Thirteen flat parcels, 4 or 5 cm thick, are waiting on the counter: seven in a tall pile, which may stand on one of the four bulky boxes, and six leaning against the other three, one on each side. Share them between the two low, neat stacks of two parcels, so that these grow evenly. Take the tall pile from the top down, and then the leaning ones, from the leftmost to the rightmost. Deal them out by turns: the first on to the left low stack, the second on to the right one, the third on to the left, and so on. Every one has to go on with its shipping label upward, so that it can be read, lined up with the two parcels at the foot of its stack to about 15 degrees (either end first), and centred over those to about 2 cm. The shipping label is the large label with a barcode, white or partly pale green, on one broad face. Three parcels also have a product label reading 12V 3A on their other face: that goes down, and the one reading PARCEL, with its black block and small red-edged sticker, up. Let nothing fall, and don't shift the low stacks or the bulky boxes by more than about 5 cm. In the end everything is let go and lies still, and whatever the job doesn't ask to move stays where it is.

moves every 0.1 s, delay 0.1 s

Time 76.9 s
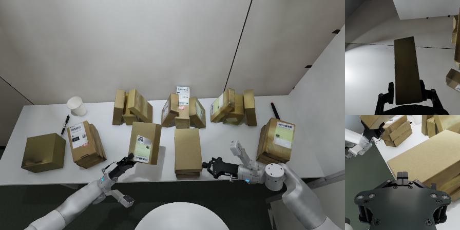C560 R521705307410534527462468413000e625685222 L451695315572449547540586531045e371678231

L477503499501496499490
L477501501501496500490e499496493
L469499501502494500490e498493492
L462500501502492501490
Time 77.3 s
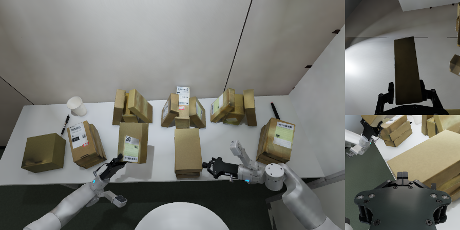C560 R521705307410534527462468413000e625685222 L439696315568448551538585536045e371676229

L476501501501495501490
L476501502499496502490
L469498503499494503490
L462498505498492504490
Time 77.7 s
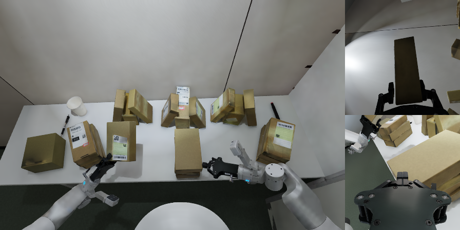C560 R521705307410534527462468413000e625685222 L428695317566450556532586540045e370673225

L476501502498495502490
L477502503497496504490e499490493
L470498506496494505490e501494482
L463498508495492506490
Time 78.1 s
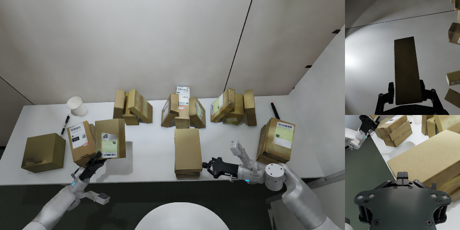C560 R521705307410534527462468413000e625685222 L417695319564456563524589538045e370672219

L475499503497495504490
L475496505496495504490e507514474
L470497509493493506490e508515471
L466492509495491506490
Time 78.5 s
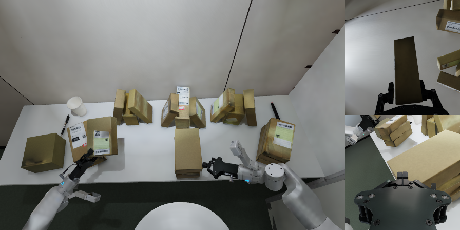C560 R521705307410534527462468413000e625685222 L406696322562468572513594531045e372674209

L468494509493492506490
L465498510490491506490
L474497507494494504490
L476499506493493504490
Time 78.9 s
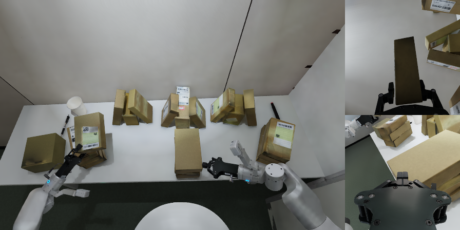C560 R521705307410534527462468413000e625685222 L394695326556482581502598521045e374675202

L473503509488491504490
L481498505493494502490
L486499504494495501490
L484504505492494501490
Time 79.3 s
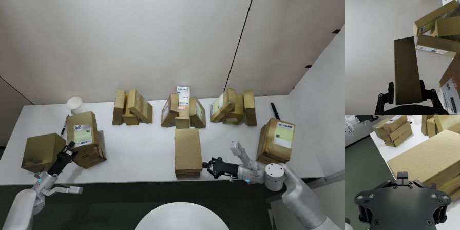C560 R521705307410534527462468413000e625685222 L385698329548497588496600506045e375674199

L484502504493494501490e504505493
L491499503496496501490e504508494
L493495503498496500490
L494497503497496499490
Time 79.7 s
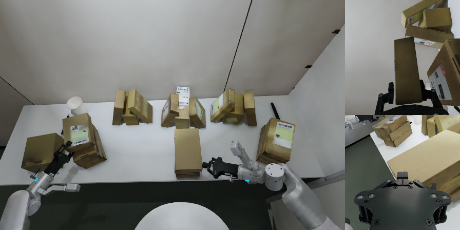C560 R521705307410534527462468413000e625685222 L380700330541506591494600496045e376675198

L493499502497496499490
L494501502498497500490
L495500502498497500490
L495500502497497500490
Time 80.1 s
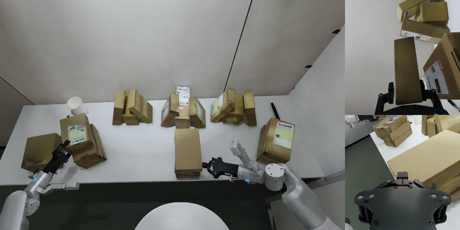C560 R521705307410534527462468413000e625685222 L377702331536511593495599490045e376675197

L495499502497497500490e502506498
L497498501e502507498
L499494502
L501496501
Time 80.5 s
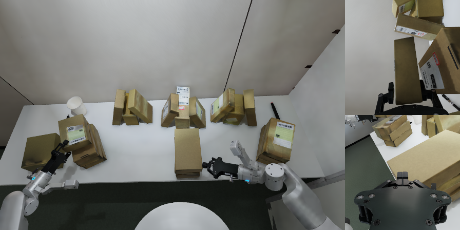C560 R521705307410534527462468413000e625685222 L375702331534514593494599487045e377676196

L501497501
L501497501
L501497501
L501497501
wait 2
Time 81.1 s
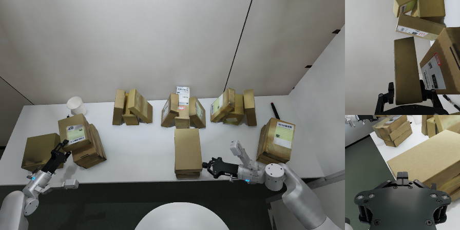C560 R521705307410534527462468413000e625685221 L376702332534514593495599487045e377676196

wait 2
R507503499494504504540 L501509500
R514507499488509509540 L501518500500498500490
R517511500486511509540 L499523499
R516510499486511509540 L500519499
R514508500487511510530 L499514500
